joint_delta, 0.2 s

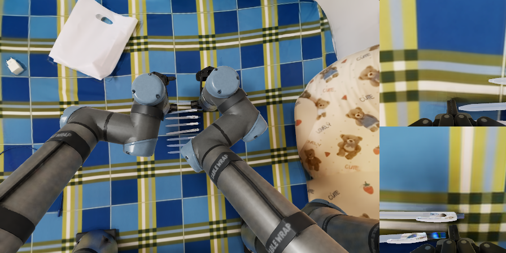R joints -57 -111 -118 -41 90 33, 500 -139 17, 1 0 -100, 0 -100 0, 0. L joints -105 -114 -112 -43 90 -16, 492 36 18, 0 0 -100, 0 -100 0, 0. Camera 355 -28 734, 10 -6 -99, -9 -100 5

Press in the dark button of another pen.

R515496504499500515499 L499498502500500499501
